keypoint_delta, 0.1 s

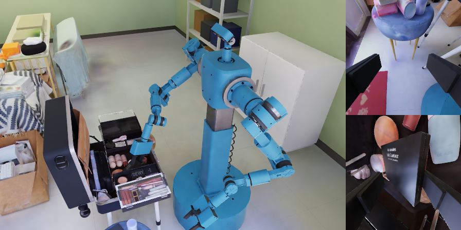R -226 1196 1221, -32 87 -36, 59 49 65, 59. L 83 1270 852, -71 67 -21, -28 0 96, 72. Base. Camera 1284, 0 56 83, 100 0 0

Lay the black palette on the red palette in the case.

R499506499500504500511505512 L500500500500500500500500500
